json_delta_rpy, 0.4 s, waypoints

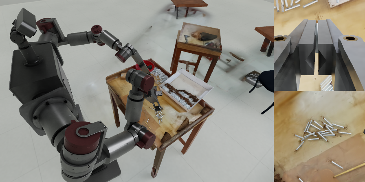R 486 -205 200, 54 3 -84, -34 -91 -25, 82. L 601 81 116, 48 -7 -88, -18 -98 -2, 2. Camera 96 -659 917, 31 61 -73, 89 -45 0

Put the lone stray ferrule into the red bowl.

{"right": {"position": {"x": -1.0, "y": 1.9, "z": -0.8}, "rotation": {"roll": 0.0, "pitch": 0.1, "yaw": 0.2}, "grip": 1.00}, "left": {"position": {"x": 53.2, "y": 148.0, "z": -0.7}, "rotation": {"roll": -0.1, "pitch": 0.2, "yaw": 0.8}, "grip": 0.00}}
